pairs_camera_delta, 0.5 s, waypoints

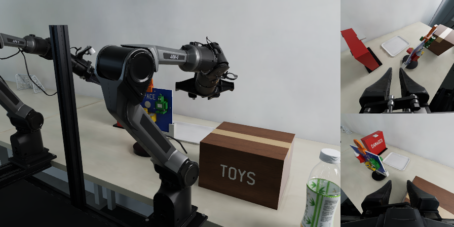R 97 -56 885, -2 30 95, 100 0 2, 42. L -265 -124 1121, 76 49 43, 32 28 -90, 21. Camera 491, 0 -95 -31

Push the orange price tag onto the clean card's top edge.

R: position x=+0 y=+0 z=+0 rotation rx=-0.2 ry=-0.3 rz=-0.3 grip=-1 | L: position x=-3 y=-14 z=-3 rotation rx=+1.9 ry=-0.8 rz=-1.9 grip=+1
